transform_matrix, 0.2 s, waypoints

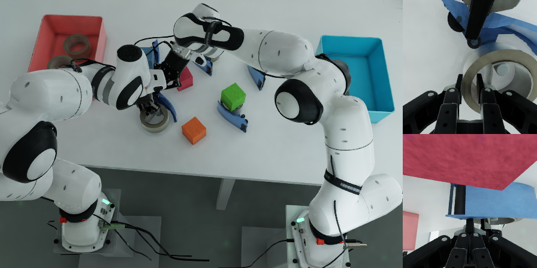R 397 198 72, -55 50 -67, -67 -75 0, 0. L 332 235 38, -1 0 -100, -44 -90 1, 22. Camera -246 -4 1195, 40 2 -92, 8 -100 1
right matrix: 0.500 -0.666 -0.553 0.397 -0.442 -0.746 0.498 0.198 -0.744 -0.005 -0.668 0.072; gripper: 0.000
left matrix: 0.897 -0.442 -0.007 0.332 -0.442 -0.897 -0.003 0.235 -0.005 0.006 -1.000 0.038; gripper: 0.022

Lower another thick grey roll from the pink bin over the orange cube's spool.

right matrix: 0.512 -0.655 -0.555 0.399 -0.443 -0.756 0.482 0.198 -0.736 -0.001 -0.677 0.064
left matrix: 0.894 -0.447 -0.003 0.332 -0.448 -0.894 -0.003 0.234 -0.002 0.004 -1.000 0.053
